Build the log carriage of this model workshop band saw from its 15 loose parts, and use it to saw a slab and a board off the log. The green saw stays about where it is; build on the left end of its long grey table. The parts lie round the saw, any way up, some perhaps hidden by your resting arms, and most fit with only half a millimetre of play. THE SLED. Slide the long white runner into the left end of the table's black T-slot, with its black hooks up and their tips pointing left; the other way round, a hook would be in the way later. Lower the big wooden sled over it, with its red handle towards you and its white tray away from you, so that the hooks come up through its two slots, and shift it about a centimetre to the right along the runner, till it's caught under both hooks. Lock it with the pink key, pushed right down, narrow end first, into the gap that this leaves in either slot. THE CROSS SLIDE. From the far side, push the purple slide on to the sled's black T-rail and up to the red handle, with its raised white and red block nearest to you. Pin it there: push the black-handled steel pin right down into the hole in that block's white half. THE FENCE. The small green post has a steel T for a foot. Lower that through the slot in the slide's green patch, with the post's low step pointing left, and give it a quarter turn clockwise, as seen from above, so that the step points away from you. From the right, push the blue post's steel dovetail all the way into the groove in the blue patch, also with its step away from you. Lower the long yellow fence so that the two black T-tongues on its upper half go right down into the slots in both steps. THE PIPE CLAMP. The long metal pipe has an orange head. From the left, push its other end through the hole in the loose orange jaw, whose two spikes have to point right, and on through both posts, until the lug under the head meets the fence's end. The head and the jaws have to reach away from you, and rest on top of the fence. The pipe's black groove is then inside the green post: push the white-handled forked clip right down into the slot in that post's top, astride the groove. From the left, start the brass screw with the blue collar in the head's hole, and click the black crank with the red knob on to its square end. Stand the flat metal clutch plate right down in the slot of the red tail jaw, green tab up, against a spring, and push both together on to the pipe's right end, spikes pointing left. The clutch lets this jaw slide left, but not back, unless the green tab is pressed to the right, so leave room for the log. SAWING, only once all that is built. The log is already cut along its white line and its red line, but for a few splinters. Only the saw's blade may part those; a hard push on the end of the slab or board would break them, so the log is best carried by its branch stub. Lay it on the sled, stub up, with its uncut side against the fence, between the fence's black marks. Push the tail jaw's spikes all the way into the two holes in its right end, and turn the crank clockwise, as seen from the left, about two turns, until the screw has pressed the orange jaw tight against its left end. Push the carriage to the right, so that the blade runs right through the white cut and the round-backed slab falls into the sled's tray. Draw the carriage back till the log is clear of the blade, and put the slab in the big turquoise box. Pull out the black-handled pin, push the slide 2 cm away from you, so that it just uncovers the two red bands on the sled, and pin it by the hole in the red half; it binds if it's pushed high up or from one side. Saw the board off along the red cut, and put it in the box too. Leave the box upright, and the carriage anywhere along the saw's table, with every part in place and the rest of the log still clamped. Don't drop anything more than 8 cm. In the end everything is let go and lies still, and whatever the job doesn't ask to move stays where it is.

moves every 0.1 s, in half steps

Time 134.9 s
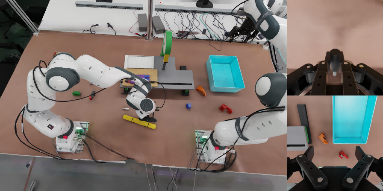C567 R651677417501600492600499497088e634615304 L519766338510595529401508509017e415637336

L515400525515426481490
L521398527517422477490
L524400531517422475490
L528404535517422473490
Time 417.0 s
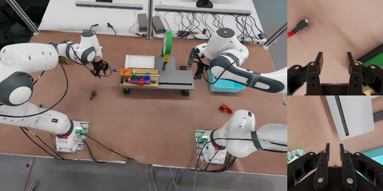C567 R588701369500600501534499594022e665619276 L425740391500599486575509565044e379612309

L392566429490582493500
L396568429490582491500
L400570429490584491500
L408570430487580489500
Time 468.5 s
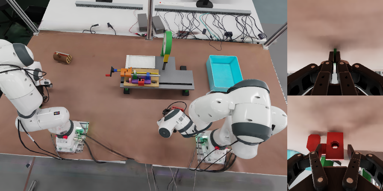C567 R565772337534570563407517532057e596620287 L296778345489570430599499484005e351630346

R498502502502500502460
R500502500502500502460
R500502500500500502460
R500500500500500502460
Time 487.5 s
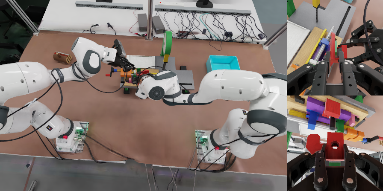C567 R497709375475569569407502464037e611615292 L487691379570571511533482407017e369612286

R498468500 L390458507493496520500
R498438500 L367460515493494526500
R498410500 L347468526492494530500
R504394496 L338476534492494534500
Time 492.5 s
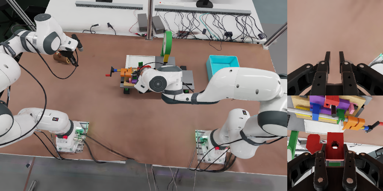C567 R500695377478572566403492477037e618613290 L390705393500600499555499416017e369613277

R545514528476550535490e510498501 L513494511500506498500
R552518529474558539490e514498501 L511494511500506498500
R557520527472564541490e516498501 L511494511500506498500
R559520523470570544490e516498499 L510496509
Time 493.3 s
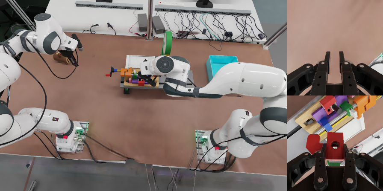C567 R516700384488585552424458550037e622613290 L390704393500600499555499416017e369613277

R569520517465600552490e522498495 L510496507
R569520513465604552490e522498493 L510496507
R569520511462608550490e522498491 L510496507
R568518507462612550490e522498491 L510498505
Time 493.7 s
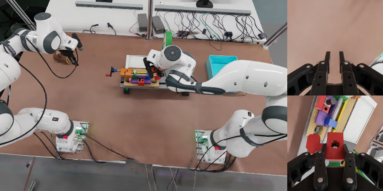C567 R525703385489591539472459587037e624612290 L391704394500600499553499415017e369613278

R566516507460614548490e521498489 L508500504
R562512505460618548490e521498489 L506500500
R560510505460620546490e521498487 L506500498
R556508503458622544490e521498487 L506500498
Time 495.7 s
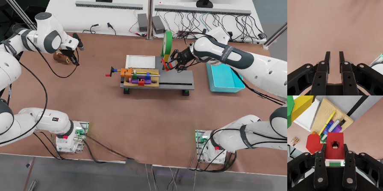C567 R546697386438578499541531414037e633612281 L392704395501600499553499415017e369613278

R529484523457564518490e501500484
R527484523461558516490e501500486
R527486523465552514490e499500486
R527490523469546512490e499500488
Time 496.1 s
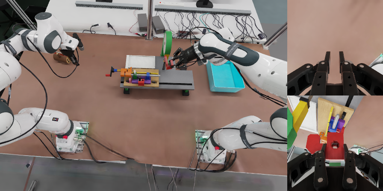C567 R547694388431572501517517403037e633612279 L392704395501600499553499415017e369613278

R525492519472540509490e500500490
R525496517478534507490e500500490
R523500515482526503490e500500492
R523504513488520501490e500500494
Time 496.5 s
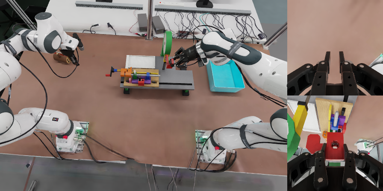C567 R548692388428569502506509401037e633612279 L392704395501600499553499415017e369613278

R523504513492516500490
R521506513494514500490
R523506513494514498490
R523506513494514498490
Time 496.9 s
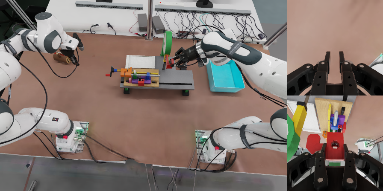C567 R548692388428569502505508400037e633612279 L392704395501600499553499415017e369613278

R523506513494514498490
R523506513494512498490
R523506513494512498490
R523506513494512498490
R523506515496512498490
R523506515496512498490
R523506515496512498490
R523506515496512498490
R523506515496512498490
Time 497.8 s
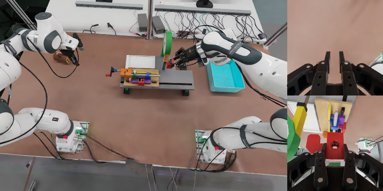C567 R548692389428569502504507400037e633612279 L392704395501600499553499415017e369613278

R521506513496512498490
R514504509498508498490
R506502504498506498490
hold
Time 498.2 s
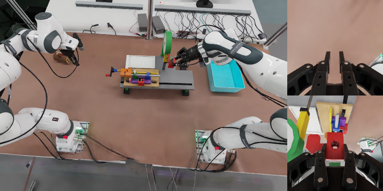C567 R550693390428569504500505400037e633612278 L392704395501600499553499415017e369613278

hold
R500502502
R500512504
R500518504
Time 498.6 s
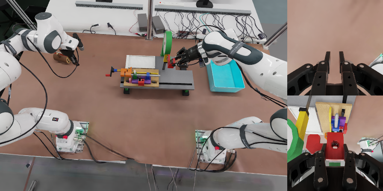C567 R550693389428569504500505400037e633612278 L392704395501600499553499415017e369613278

R496536504
R492548506
R484576507
R479600511
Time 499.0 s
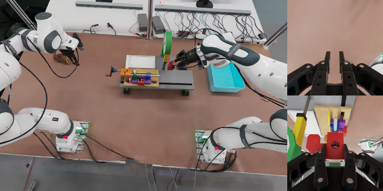C567 R550699388428569505498504400037e632612279 L392704395501600499553499415017e369613278

R475622513
R471636515
R469632518
R469622518
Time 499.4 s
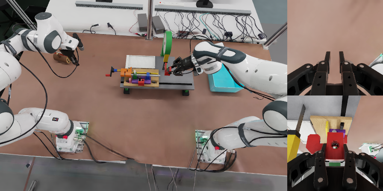C567 R548715388428569505497504400037e628612287 L392704395501600499553499415017e369613278

R473600517
R477582515504496498490
R479562517506496500490
R479548517506496500490
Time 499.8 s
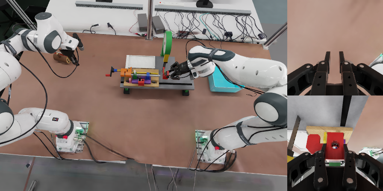C567 R546727388428569504498504400037e625613294 L392704395501600499553499415017e369613278

R481538517506496500490
R481534517
R483526517
R485522519
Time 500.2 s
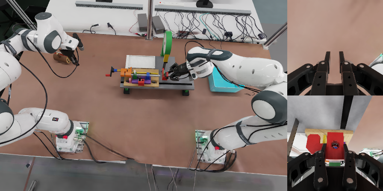C567 R545730388428569504498504400037e623613296 L392704395501600499553499415017e369613278

R485518519
R485516519
R487514517
R487516517
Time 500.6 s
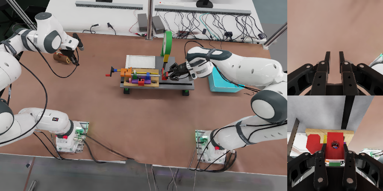C567 R545730388428569504498505400037e623614297 L392704395501600499553499415017e369613278

R489514515
R491514512
R493510512
R493510510
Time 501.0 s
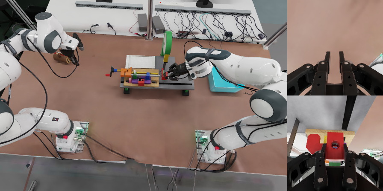C567 R544731389428569504499505400037e623614298 L392704395501600499553499415017e369613278

R493510510
R493510510
R493510510
R493510510
R494510508
R496508506
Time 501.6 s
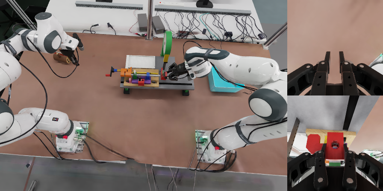C567 R543732389428570504499506400037e622614299 L392704395501600499553499415017e369613278

R500504506
R502500504
R502498504
R502496502
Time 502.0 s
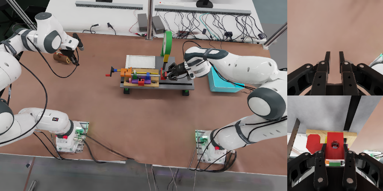C567 R543732390428570504499506400037e621614300 L392704395501600499553499415017e369613278

R502496500
hold
hold
R504498500
R504498500
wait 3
R496498498
R490498497
R490498497
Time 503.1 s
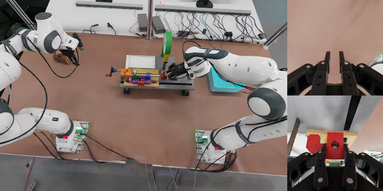C567 R543732390428570504500506400037e621614300 L392704395501600499553499415017e369613278

R492498498
hold
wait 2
R494500500
R490500500
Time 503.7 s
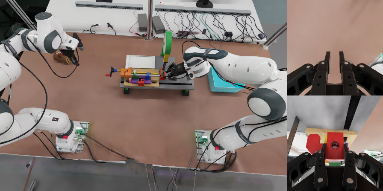C567 R542732390428569505500506400037e621614299 L392704395501600499553499415017e369613278

R486502501
R482502501
R480504501
R480504501
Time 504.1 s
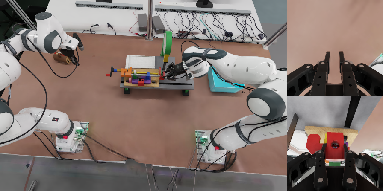C567 R540731390428569505500507400037e621615300 L392704395501600499553499415017e369613278

R484504501
R490504500
R494502500
hold
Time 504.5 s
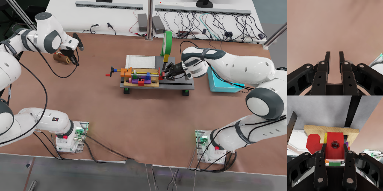C567 R539732390428569505500507400037e620615300 L392704394501600499553499415017e369613278

hold
hold
hold
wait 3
R494502500
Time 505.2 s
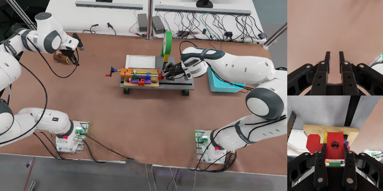C567 R538732390428569505500506400037e620615300 L392704394501600499553499415017e369613278

R490502500
R484500501
R480500501
R478500501
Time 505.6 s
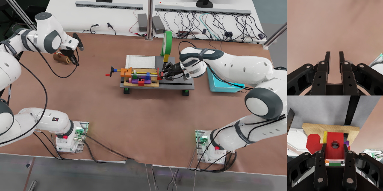C567 R536732390428570505499506400037e619615301 L392704394501600499553499415017e369613278

R478502501
R478502501
R478502501
R480500501
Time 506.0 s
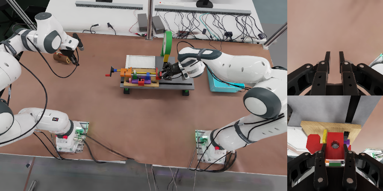C567 R533732390428570505499506400037e618616302 L392704394501600499553499415017e369613278

R482500501
R484500501498500500490
R484500501
R482500499496500500490
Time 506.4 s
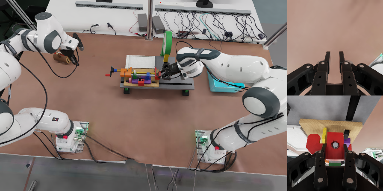C567 R531732390428569504499505400037e617616303 L392704394501600499553499415017e369613278

R482500499
R482502499
R488502499
R492502498
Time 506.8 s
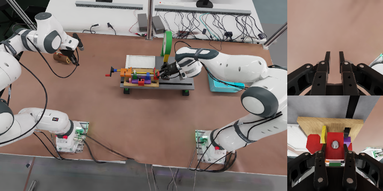C567 R529732390428569504499504400037e617616303 L392704394501600499553499415017e369613278

R496500498
hold
hold
L489504511500504500525
L477508519500506500525
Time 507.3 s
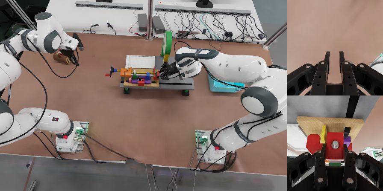C567 R529732390428569504499504400037e617616303 L391704395501600499552499415024e369613278

L454518538500512500524
L435528557500518500511
L410542585500524502500
L391556606500530504500
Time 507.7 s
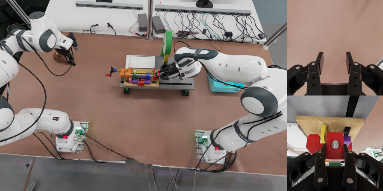C567 R529732390428569504499504400037e616616303 L382706399502600501543500410042e369612282

L380566622498534504500
L372568633496536506500
L369568639496538506500
L367568643494538508500
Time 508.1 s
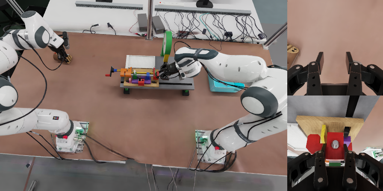C567 R529732390428569504499504400037e616616303 L364714413503600501526501403042e368611296

L365568643494538508500
L365568643496538508500
L367570643496538506500
L369572643496538504500
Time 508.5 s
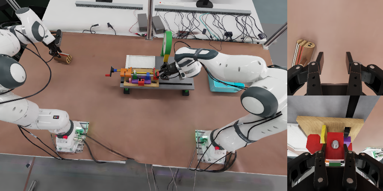C567 R529732390428570503499504400037e616616303 L344721429501600501506501400042e366614316

L377576638496536504500
L381578636496534504500
L392582626496532504500
L402584617496530504500
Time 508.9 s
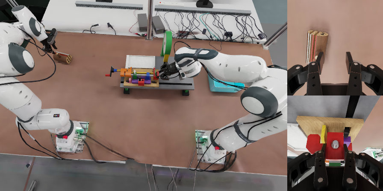C567 R529732390428570503499504400037e616616303 L327729444501600501488501401042e363621335

L417586602496528502500
L428586590496524502500
L448586575496522502500
L461584562496518500500
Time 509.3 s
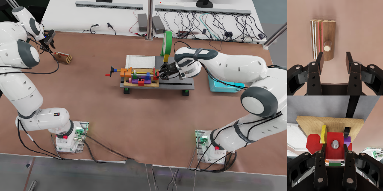C567 R529732390428570503499504400037e616616303 L316738454500600500476500403042e358629347

L478580549498512500500e473560561
L488576539498508500500
L494564530
L493556524
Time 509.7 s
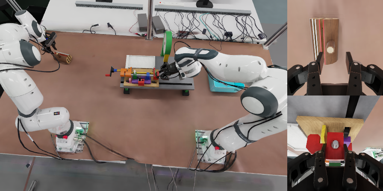C567 R529732390428570503499504400037e616616304 L315745456501600500473500404042e356634352

L495542522
L495534520
L495530520
L495530520
L495530520
L495530520
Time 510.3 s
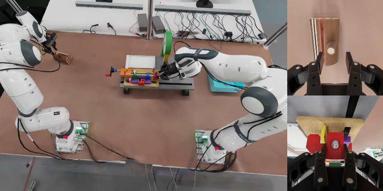C567 R529732390428570503499504400037e616616304 L315747457501600500473500404042e355635353

L495528518
L495522514
L494512508
L496502502
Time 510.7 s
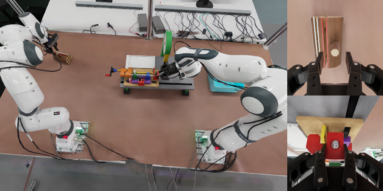C567 R529732390428570503499504400037e616616304 L314751459501600499472500404042e355638356

L498494498
L500492494
L500492492
L500494490
L500494490
L500494490
L500494490
L500494490
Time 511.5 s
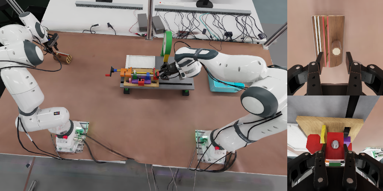C567 R529732390428570503499504400037e616616304 L314751460500600500472500404042e355638356

L501494490
L502494492
L502494492
L504498492
L504502492
L506504492
L505508490
L505512490
L505516490
L506526492
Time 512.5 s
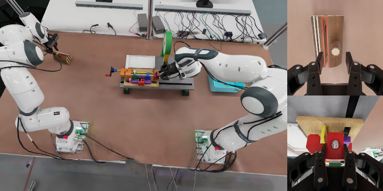C567 R529732390428570503499504400037e616616304 L314752460500600499472499404042e355639356

L506532492
L506536494
L506536494
L506532494
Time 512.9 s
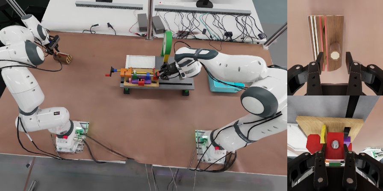C567 R529732390428570503499504400037e616616304 L314756460500600499472499404042e355640357

L506528494
L506524494
L508518494
L508516494
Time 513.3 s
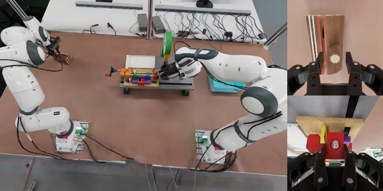C567 R529732390428570503499504400037e616616304 L313759460499600499472498404042e354641358

L508516494
L508512494
L508510494
L508508494
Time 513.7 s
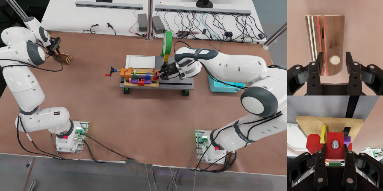C567 R529732390428569503499504400037e616616304 L314760460499600499472498404042e354642359

L508506494
L508504494
L506502496
L506498496
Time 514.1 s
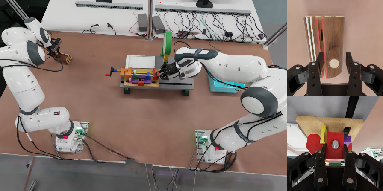C567 R529732390428569503499504400037e616616304 L314761459499600499471499404042e354642359

L504496498
L504494498
L504494500
L504494500
L504494500
L504494500
L504494500
L504494498
L504494500
L504494498
L504494498
L504494498
L504494498
L504494498
L504494498
L502494498
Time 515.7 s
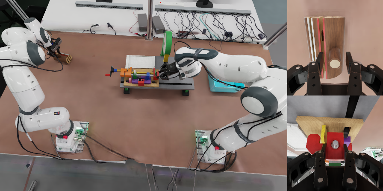C567 R529732390428570503499504400037e616616304 L314761459500600499472499404042e354642359

L502496496
L502498496
L502500496
hold
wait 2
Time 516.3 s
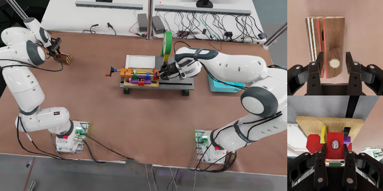C567 R529732390428570503499504400037e616616304 L314761459500600499472499404042e354641358

L502500498500500500460
L500498498500500500460
L500498498500500500460
L500498500500500500475
